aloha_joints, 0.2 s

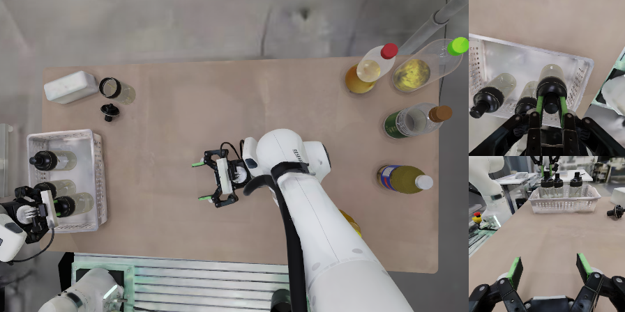R joints 15 14 8 -135 91 110 -146, 389 2 80, -20 95 -24, 98 21 0, 82. L joints -9 -43 2 -156 1 115 71, 321 371 155, 0 1 -100, -97 -24 0, 22. Camera 449 -206 852, 1 14 -99, 0 -99 -14
[-0.154, -0.743, 0.027, -2.726, 0.025, 2.006, 1.238, 0.27, 0.255, 0.252, 0.140, -2.351, 1.588, 1.915, -2.556, 1.00]

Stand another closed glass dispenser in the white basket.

[-0.159, -0.741, 0.031, -2.725, 0.025, 2.009, 1.238, 0.00, 0.255, 0.252, 0.140, -2.351, 1.588, 1.915, -2.556, 1.00]
